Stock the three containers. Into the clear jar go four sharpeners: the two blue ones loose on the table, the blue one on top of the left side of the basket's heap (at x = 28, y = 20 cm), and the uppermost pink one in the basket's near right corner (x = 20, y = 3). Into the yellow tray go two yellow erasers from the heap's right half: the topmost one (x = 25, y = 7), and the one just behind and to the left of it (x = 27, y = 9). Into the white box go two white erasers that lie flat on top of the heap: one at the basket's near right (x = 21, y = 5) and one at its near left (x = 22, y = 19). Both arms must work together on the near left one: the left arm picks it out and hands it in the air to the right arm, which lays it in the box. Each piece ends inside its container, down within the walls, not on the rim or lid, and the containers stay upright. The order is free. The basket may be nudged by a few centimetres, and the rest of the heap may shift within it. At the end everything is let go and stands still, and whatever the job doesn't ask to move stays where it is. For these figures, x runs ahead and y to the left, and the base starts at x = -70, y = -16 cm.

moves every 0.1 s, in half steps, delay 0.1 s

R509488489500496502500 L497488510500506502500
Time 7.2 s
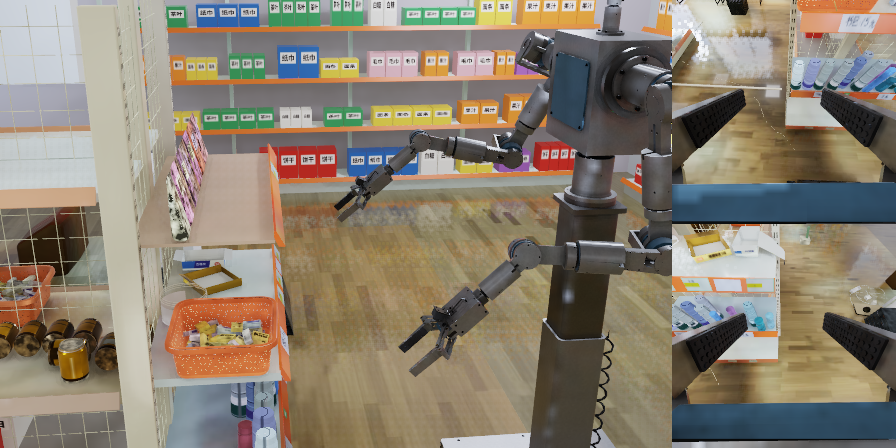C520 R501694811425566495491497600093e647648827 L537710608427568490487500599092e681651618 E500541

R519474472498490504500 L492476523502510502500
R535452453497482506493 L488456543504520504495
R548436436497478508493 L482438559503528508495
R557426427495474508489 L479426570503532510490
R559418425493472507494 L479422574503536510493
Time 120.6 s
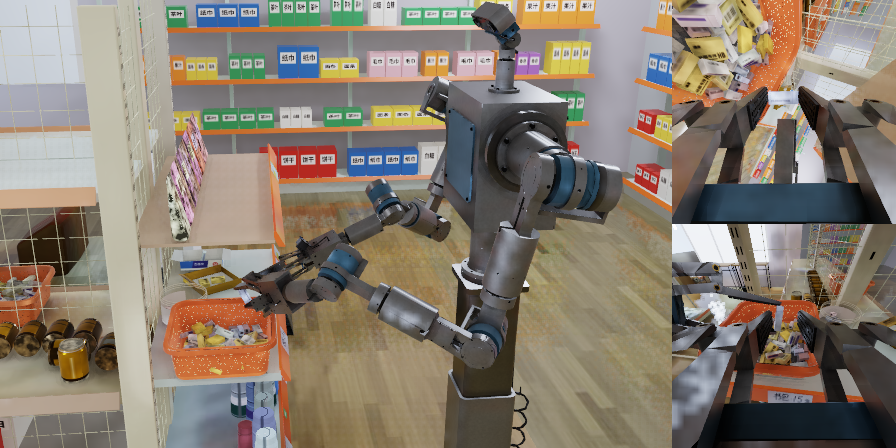C520 R453677646410539479479503598034e571672726 L446681641446536576451413507041e568668553 E500541

Re483500508 L493494511516496496500e503502492
Re483500508 L495498506508498499500e501500488
hold
hold
hold
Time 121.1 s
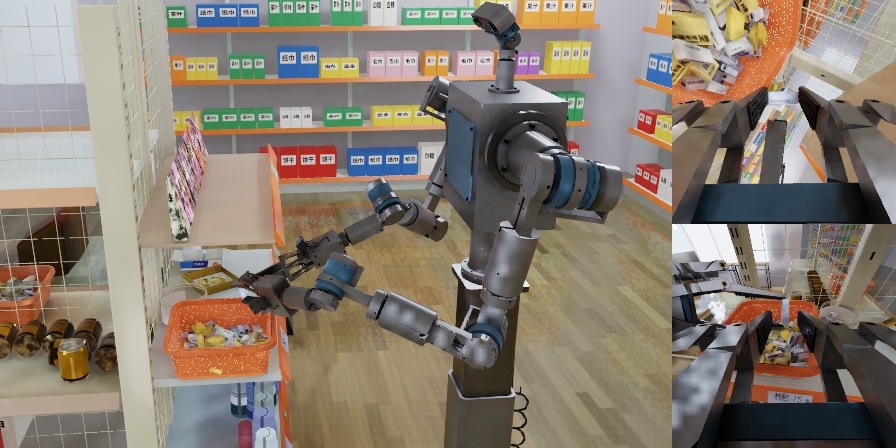C520 R453677646410539479479503598034e569672726 L445680642445531578449414499041e568668553 E500541

hold
R486506497
R472512495502502498500
R468512495
R469510493
R470512493
R474510494e469494507
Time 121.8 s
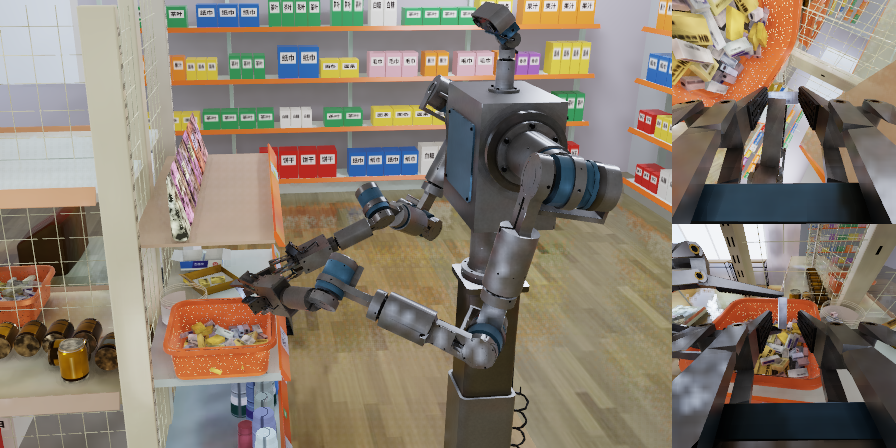C520 R446681645410540481480501598034e565671725 L445680642445531578449414499041e568668553 E500541

R486504497500500500495e477498508
R496502498500498500495
R500500500500500500489
R500500502500500500489
R500500500500500502489
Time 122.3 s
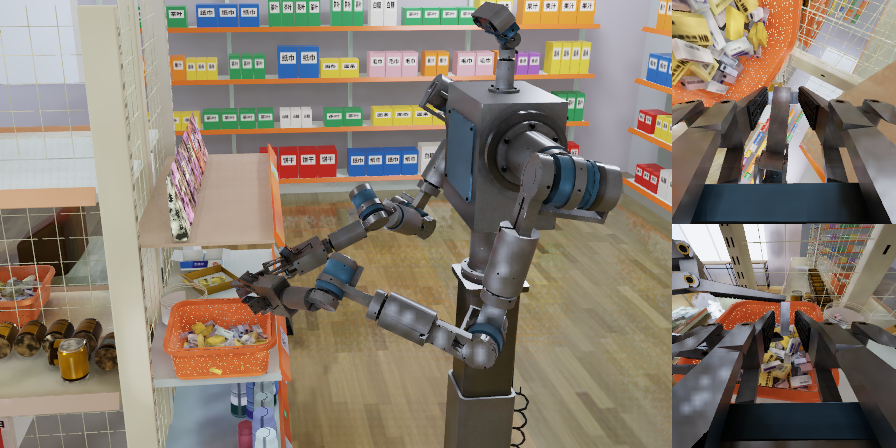C520 R444680644410540480479502598021e561670726 L445680642445531578449414499041e568668553 E500541

R500502500500500500489
R500500500500500500491
R500500500500500500493
R500502500500500500493
R500500500500500500495
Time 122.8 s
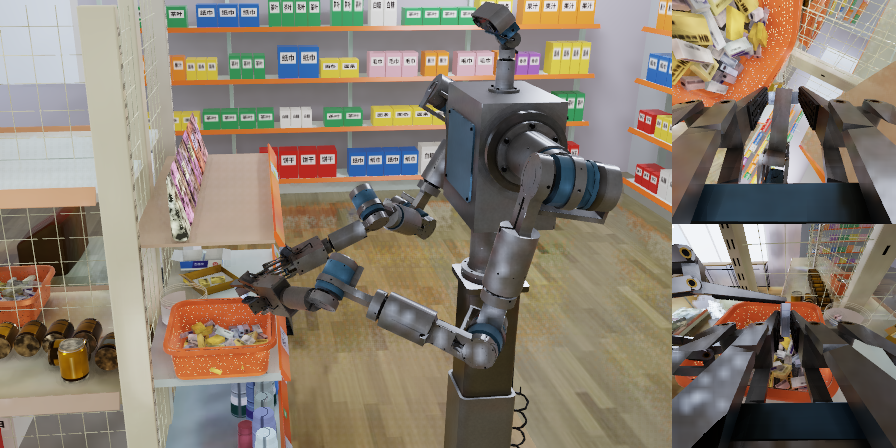C520 R443680644410539480480503598012e561670726 L444680642445531578449414499041e568668553 E500541

R500500500500500500495
R500500500502500500505
hold
hold
hold
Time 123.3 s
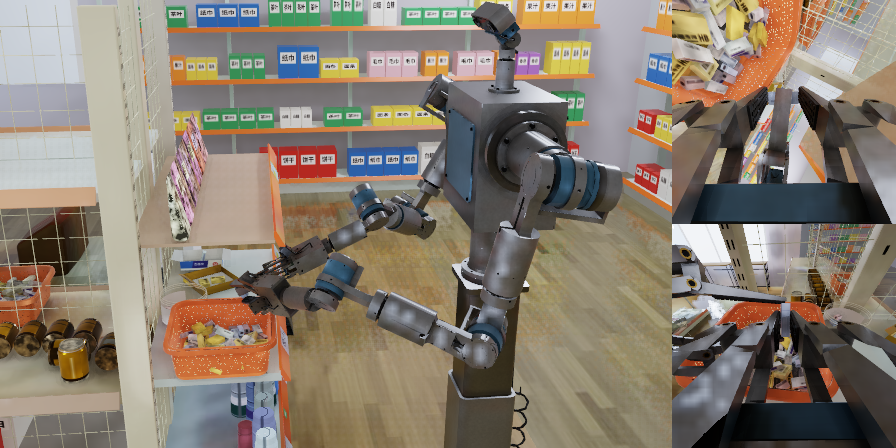C520 R443680644410539480479503598011e561670726 L444680642445531578449414498041e568668553 E500541

L500500500498500500517
L500500500498500500517
R500502500498500500505 L500500500500500500512
R500502500498500500505
hold
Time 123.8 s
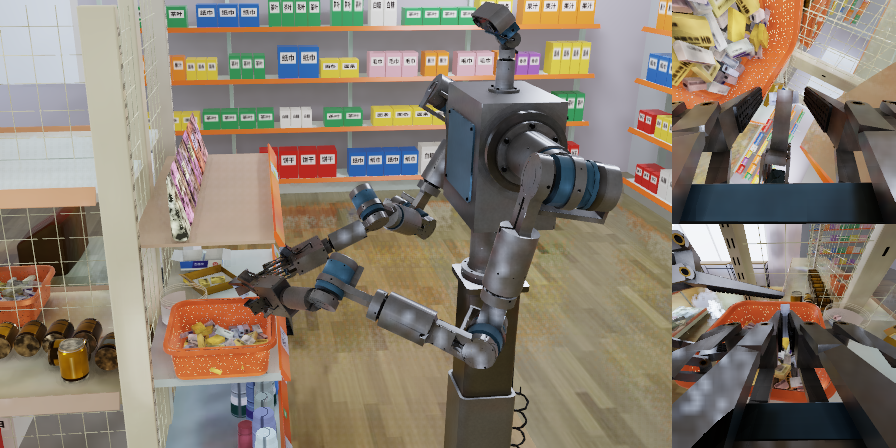C520 R443680644410540480479502598004e561670726 L445681642445531578449414499056e568668553 E500541

R500500500500500500505
R500500500500500500505
hold
R500500500500500500505
hold
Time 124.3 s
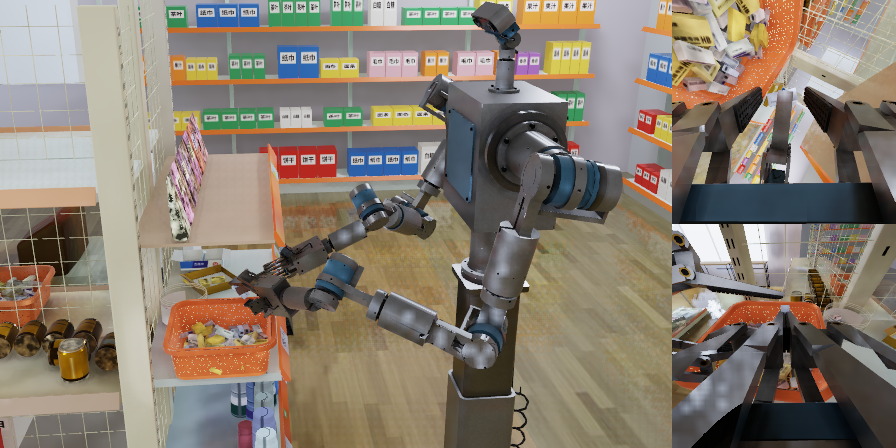C520 R443680644410540480479502598000e561670726 L445681642445532578449414499056e568668553 E500541

hold
R496500518 L509496489
R493502533 L516492477
R484508567 L528486460
R478510590500502496500 L537478447
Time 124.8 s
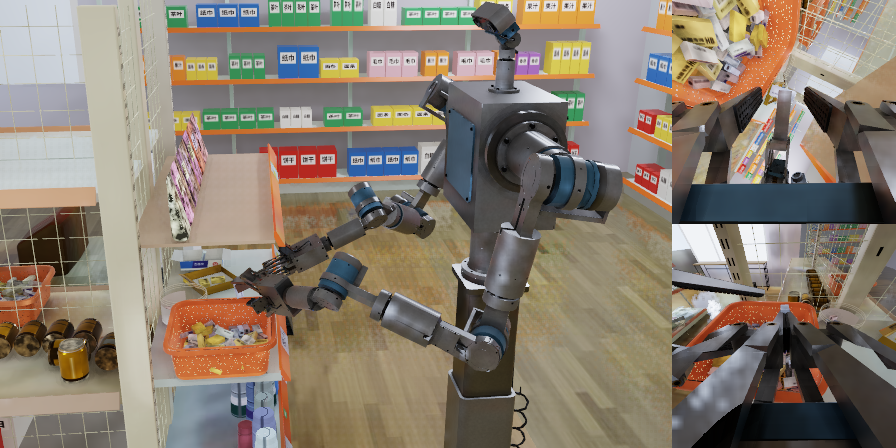C520 R442681651410540480479502598000e561671732 L448678638445531578450413500056e571669550 E500541

R474514606503504492500 L537480449
R473516614503504490500 L532480453
R473518618501504490500 L523486466
R471518616501504492500 L516492477
R471518620503504492500 L509496489
